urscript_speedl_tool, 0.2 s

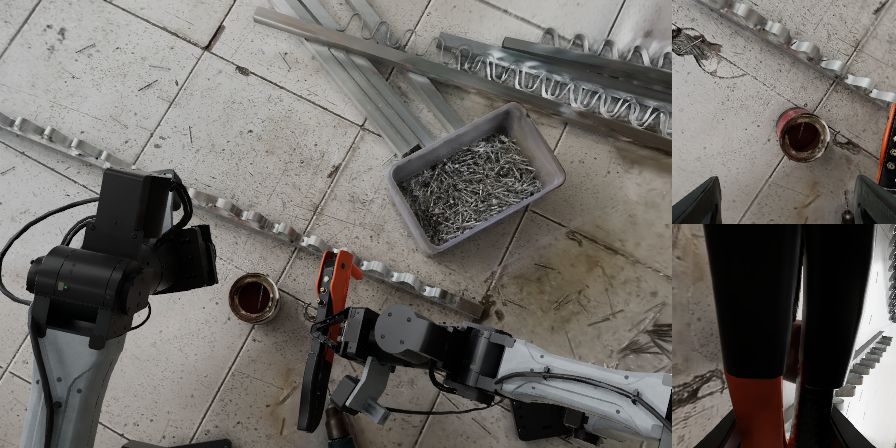R -11 940 47, -80 59 12, -56 -80 22, 37. L -184 785 134, 10 96 27, 98 -14 12, 66. Camera 1049, 0 98 21, 100 0 0

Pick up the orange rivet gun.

speedl(in_tool([-0.005, -0.012, 0.032, -0.19, 0.22, -0.25]), a=5) # right
rq_move(255) # right
speedl(in_tool([-0.016, 0.081, 0.045, -0.02, -0.15, -0.01]), a=5) # left
rq_move(87) # left
